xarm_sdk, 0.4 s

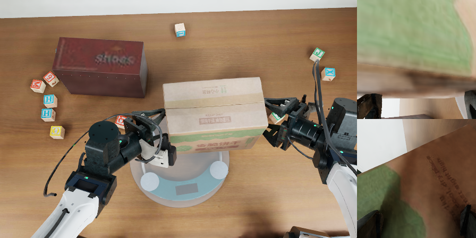R 317 -182 173, 60 73 -34, -52 3 -86, 67. L 299 61 165, 62 -70 -35, -51 -2 -86, 68. Camera 34 30 895, 36 -1 -93, -4 -100 0
right.set_servo_cartesian([317.3, -181.6, 172.6, -111.7, 23.0, -48.3])
right.set_gripper_position(593)
left.set_servo_cartesian([299.1, 61.1, 164.7, -112.2, -21.7, -129.8])
left.set_gripper_position(605)

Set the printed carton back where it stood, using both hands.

right.set_servo_cartesian([372.4, -186.7, 207.6, -105.8, 21.8, -40.2])
right.set_gripper_position(601)
left.set_servo_cartesian([357.3, -49.2, 209.2, -108.1, -20.9, -137.5])
left.set_gripper_position(606)
